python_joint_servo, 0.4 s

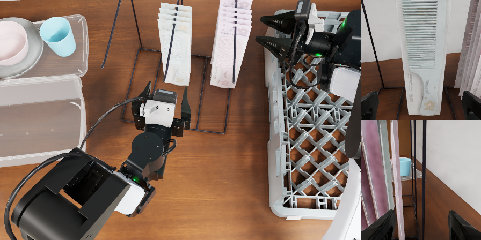R joints -12 133 80 52 -82 -3, 518 -187 173, 34 94 0, 94 -34 3, 49. L joints -38 112 32 79 -25 0, 395 32 144, 97 -23 -5, -23 -97 0, 76. Camera 32 25 892, 36 -2 -93, -5 -100 0
right.servo_j([-0.206, 2.324, 1.396, 0.906, -1.426, -0.058])
right.gripper.move(0.049)
left.servo_j([-0.658, 1.958, 0.551, 1.371, -0.430, 0.007])
left.gripper.move(0.076)

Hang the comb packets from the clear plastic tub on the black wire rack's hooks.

finish()
